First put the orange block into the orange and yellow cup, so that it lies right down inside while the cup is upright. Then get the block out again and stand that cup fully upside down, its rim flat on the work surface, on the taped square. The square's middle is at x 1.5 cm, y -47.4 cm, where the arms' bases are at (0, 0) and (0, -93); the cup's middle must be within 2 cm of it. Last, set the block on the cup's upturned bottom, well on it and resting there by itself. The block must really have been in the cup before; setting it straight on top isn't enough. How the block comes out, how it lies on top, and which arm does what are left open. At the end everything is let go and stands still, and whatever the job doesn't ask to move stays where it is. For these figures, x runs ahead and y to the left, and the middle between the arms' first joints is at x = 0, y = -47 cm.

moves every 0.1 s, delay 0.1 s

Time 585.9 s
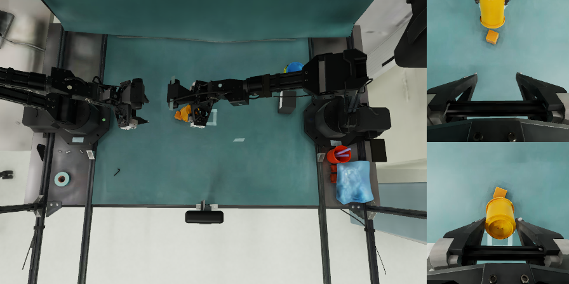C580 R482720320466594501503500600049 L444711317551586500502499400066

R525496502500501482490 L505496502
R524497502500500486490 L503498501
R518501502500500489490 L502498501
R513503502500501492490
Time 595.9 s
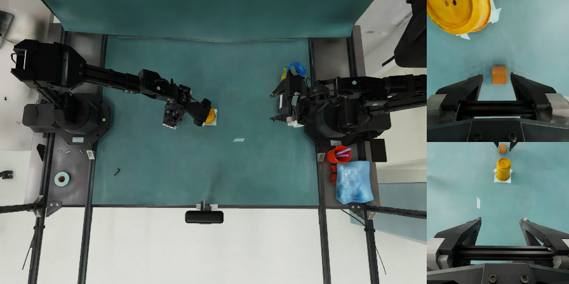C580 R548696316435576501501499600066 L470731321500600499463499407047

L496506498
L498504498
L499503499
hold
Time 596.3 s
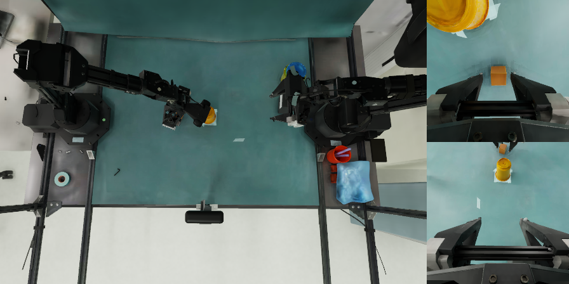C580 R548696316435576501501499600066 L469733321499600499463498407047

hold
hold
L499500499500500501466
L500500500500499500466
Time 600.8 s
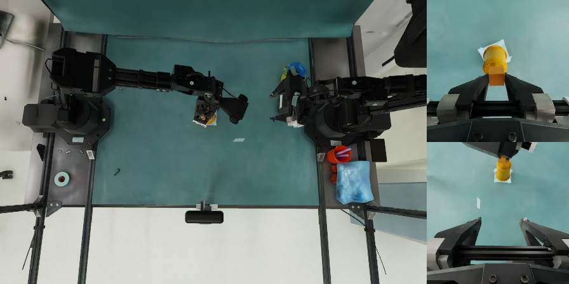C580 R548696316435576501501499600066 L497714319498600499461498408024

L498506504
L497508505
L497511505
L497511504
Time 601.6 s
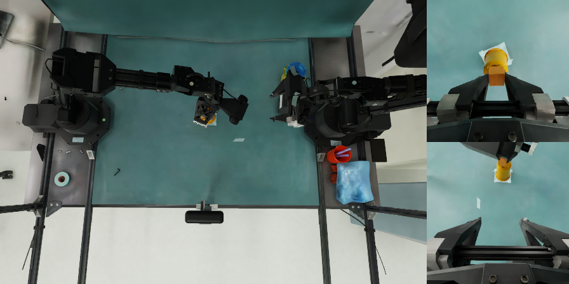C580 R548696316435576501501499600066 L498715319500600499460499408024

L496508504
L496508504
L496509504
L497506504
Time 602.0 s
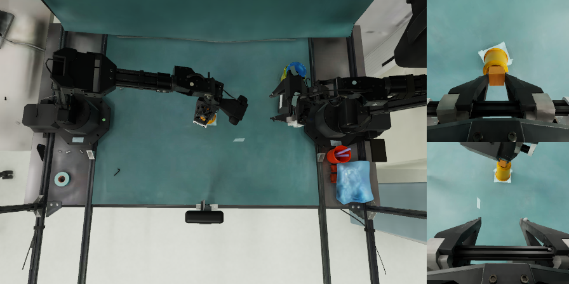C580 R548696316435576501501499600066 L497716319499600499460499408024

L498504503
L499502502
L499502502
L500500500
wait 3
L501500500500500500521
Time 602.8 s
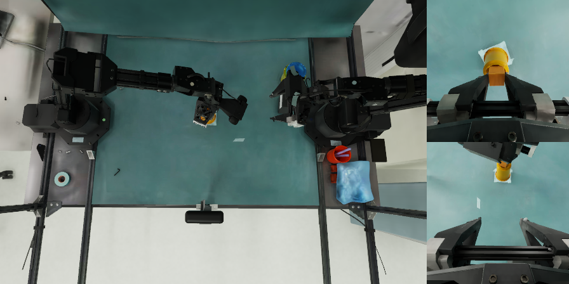C580 R548696316435576501501499600066 L497717319499600499461499408024

L500500500500500500521
L501498500500500499515
L501498498
L501498498
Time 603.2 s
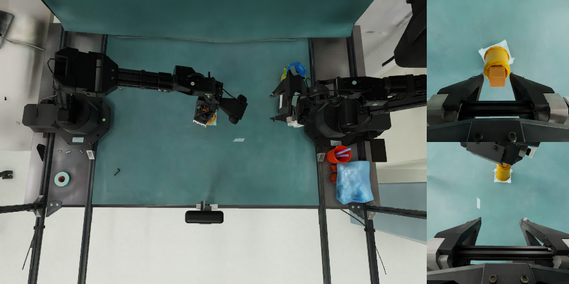C580 R548696316435576501501499600066 L497718320497600499461498408044

L501498498
L501497498
L500483498
L500468498
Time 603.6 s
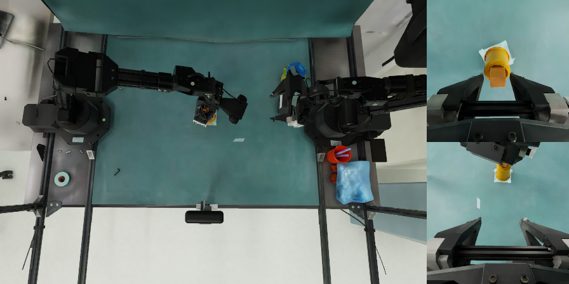C580 R548696316435576501501499600066 L497718320498600499461498408044

L490454498
L479446498
L468449498
L460458498
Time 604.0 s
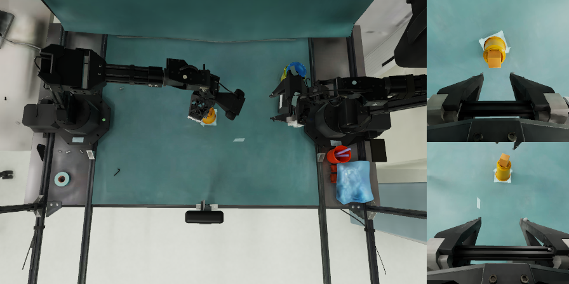C580 R548696316435576501501499600066 L492704320498600499461498408044

L472475498
L486489499
L496498499
L497499499
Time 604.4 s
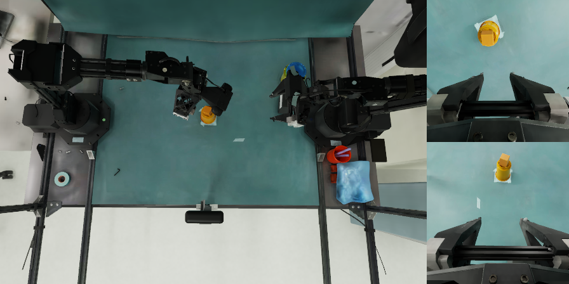C580 R548696316435576501501499600066 L484696320499600499461499408044

L499498499
L499498499
L499498499
hold
hold
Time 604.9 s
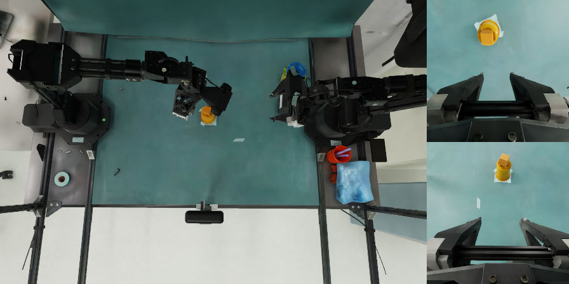C580 R548696316435576501501499600066 L483696320499600499461499408044

hold
hold
hold
hold
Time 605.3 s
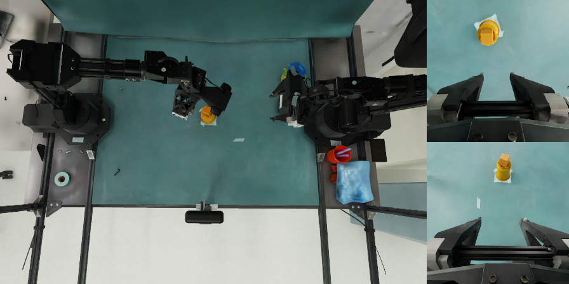C580 R548696316435576501501499600066 L483696320499600499461499408044

hold
hold
hold
hold
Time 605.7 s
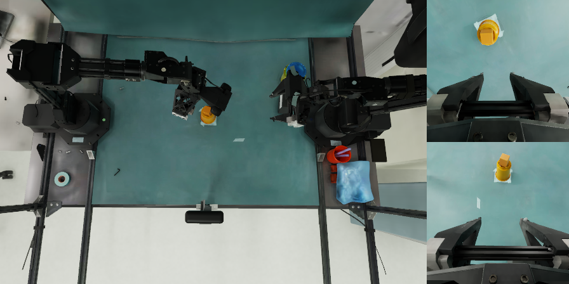C580 R548696316435576501501499600066 L483696320499600499461499408044

hold
hold
hold
hold
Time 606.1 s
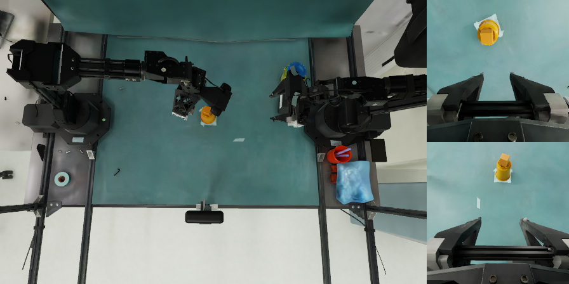C580 R548696316435576501501499600066 L483696320498600499461499408044

done
